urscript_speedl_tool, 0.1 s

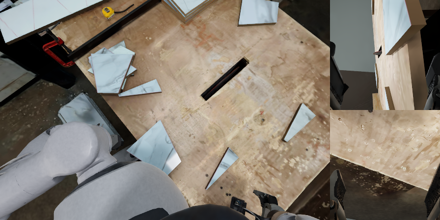R 327 604 -206, 9 100 -4, 30 1 95, 95. L -194 710 17, 98 16 -15, -17 99 -3, 92. Camera 755, 0 97 24, 100 0 0

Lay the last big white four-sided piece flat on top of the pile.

speedl(in_tool([0.000, 0.000, 0.000, 0.00, 0.00, 0.00]), a=5) # right
rq_move(54) # right
speedl(in_tool([0.065, 0.067, -0.030, -0.25, 0.08, 0.17]), a=5) # left
rq_move(59) # left
